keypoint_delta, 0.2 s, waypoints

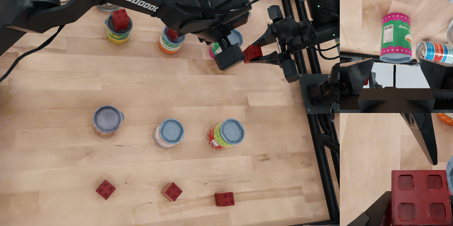R 374 583 350, -69 72 -10, -14 0 99, 31. L 306 598 397, 68 67 30, -41 1 91, 79. Camera 697, 25 93 28, 97 -26 0

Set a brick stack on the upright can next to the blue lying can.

R518486550502501506501500475 L519528509498499504501500495
